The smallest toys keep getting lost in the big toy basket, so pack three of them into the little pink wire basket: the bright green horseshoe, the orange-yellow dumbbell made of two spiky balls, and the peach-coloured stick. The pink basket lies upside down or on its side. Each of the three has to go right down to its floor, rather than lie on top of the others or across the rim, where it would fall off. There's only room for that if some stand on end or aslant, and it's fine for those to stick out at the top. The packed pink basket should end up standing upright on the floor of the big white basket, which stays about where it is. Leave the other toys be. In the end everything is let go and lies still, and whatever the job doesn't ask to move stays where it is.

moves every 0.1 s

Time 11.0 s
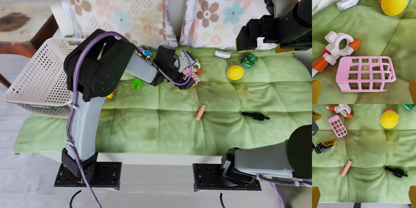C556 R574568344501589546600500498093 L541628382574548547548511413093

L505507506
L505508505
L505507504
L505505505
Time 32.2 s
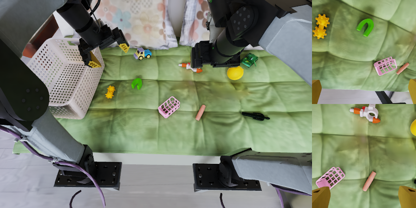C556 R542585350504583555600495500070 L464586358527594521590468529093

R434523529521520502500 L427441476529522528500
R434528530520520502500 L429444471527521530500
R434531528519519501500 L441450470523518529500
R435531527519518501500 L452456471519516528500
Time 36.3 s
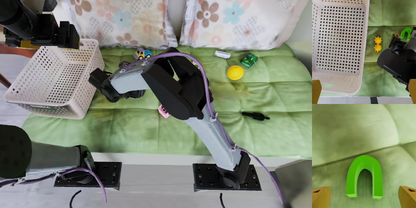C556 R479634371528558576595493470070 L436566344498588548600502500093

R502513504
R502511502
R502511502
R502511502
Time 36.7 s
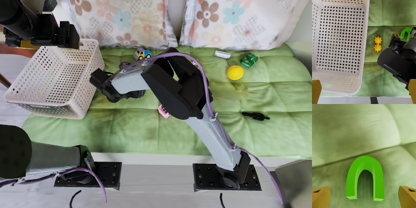C556 R479635371528558576595493471070 L436566344498588548600502500093

R502509501
R500506501
R499503500
R498501499
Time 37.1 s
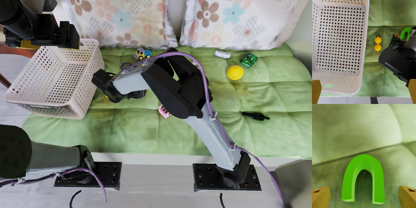C556 R480637372527559576596493471070 L436566344498588548600502500093

hold
hold
hold
hold
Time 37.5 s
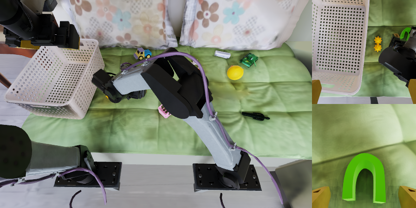C556 R479638372527560576596493472070 L436566344498588548600502500093

R500499500500500499460
R500499500500500499460
R500499500500500499460
R500499500500500499461
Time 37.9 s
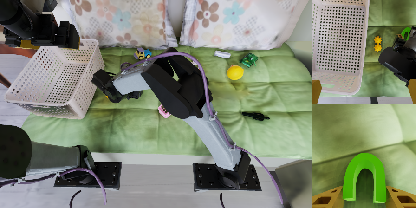C556 R479638372527560576596493472039 L436566344498588548600502500093

R500499500500500499461
R500499500500500499461
R507495493495500495490
R514490487491500491490
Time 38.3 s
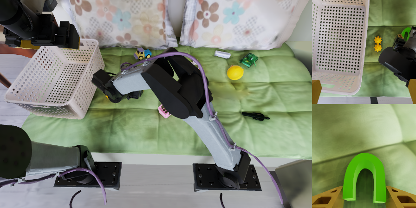C556 R480637371528560575596491472039 L436566344498588548600502500093

R523475477481504492490
R530461468473508496490
R535449459464516508490
R539440454459524519490
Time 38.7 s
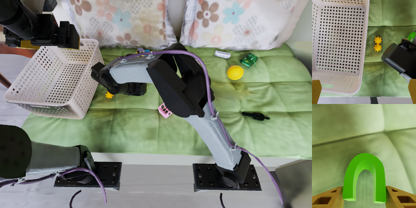C556 R485632365534576555593480470039 L436566344498588548600502500093

R540441452457529528490
R539448449455530533490
R537463446454529536490
R532471446454528539490
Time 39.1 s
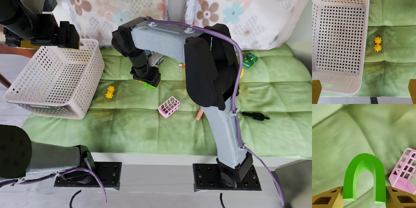C556 R499620358516598512585492449039 L436566344498588548600502500093

R530479447458527541490
R529483447461526542490
R524489453468523538490
R517493463476519535490
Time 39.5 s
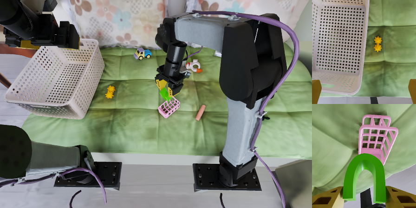C556 R514620345483595475568493427039 L436566344498588548600502500093

R504496476487512526490
R497497484494506519490
R490491493499502513490
R489486495501501510490
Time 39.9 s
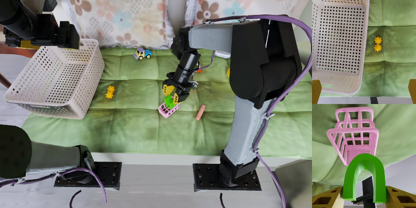C556 R517624341469589467562493422039 L436566344498588548600502500093

R490483496502500509490
R492484495501500507490
R493484495501500507490
R493484495501501506490
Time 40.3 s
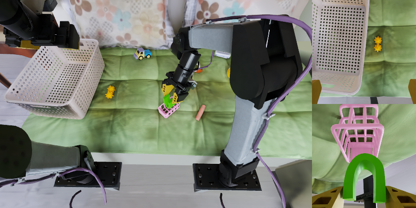C556 R516623341467589468563496422039 L436566344498588548600502500093

R495486495501501505490
R497490495500500503490
R499497495
R500501496
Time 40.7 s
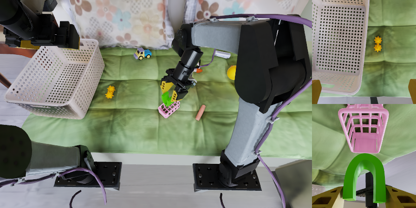C556 R515620341462588470562500422039 L436566344498588548600502500093

R501502496
R501502497
R502502498
R502501498
R502501498
